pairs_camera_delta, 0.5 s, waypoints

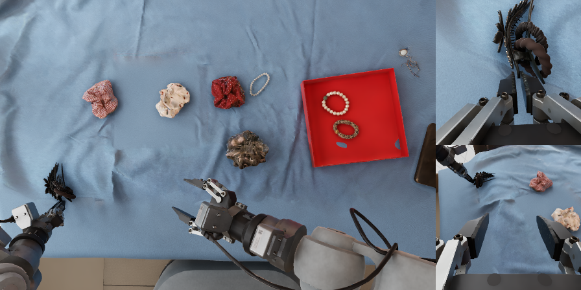R -71 100 608, -75 -25 61, 35 -94 4, 60. L -427 161 833, -8 -34 94, 89 -45 -9, 6. Camera 855, -4 -5 -100

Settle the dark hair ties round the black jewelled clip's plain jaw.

R: position x=+0 y=+0 z=+0 rotation rx=+0.0 ry=-0.1 rz=+0.0 grip=-1 | L: position x=-7 y=-20 z=-39 rotation rx=-20.1 ry=-3.2 rz=+5.1 grip=-6
